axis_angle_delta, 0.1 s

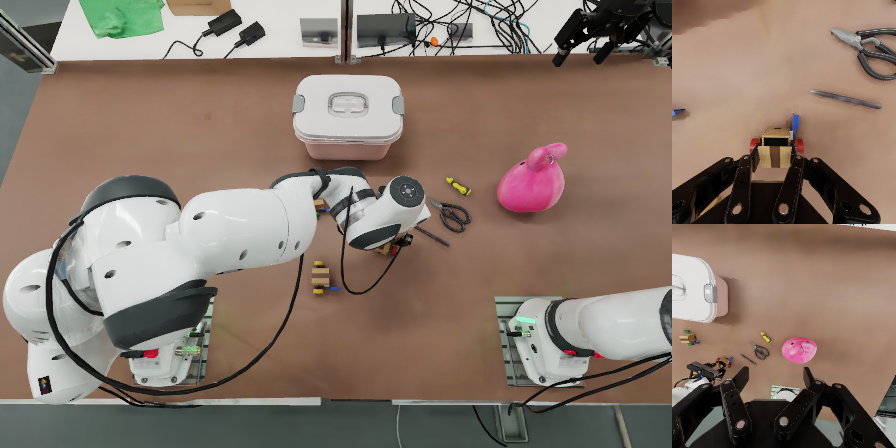R 511 -461 428, -13 2 -99, 10 -99 -3, 84. L 235 -95 51, 0 0 -100, -35 -94 0, 44. Camera -8 36 932, 32 1 -95, -1 -100 -1

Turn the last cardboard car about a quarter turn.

right gripper: 8.4
left position: -0.1 0.3 0.8; rotation: 0.77 -0.31 0.56 0.3; gripper: 0.4
